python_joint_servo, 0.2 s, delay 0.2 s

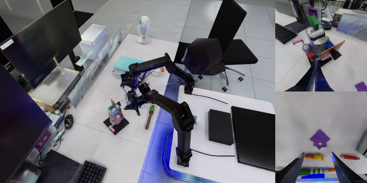R joints 28 135 127 -80 -1 29, 413 -92 59, -1 1 -100, -3 -100 -1, 71. L joints -42 103 76 -28 -57 -51, 412 128 160, 76 41 -50, 48 -88 1, 0. Camera 201 627 1023, 16 -60 -79, -97 -26 0
right.servo_j([0.485, 2.359, 2.225, -1.396, -0.019, 0.506])
right.gripper.move(0.071)
left.servo_j([-0.732, 1.797, 1.332, -0.483, -0.998, -0.894])
left.gripper.move(0.000)

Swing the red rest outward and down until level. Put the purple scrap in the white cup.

right.servo_j([0.482, 2.354, 2.098, -1.285, -0.012, 0.495])
right.gripper.move(0.072)
left.servo_j([-0.674, 1.833, 1.323, -0.369, -0.964, -0.814])
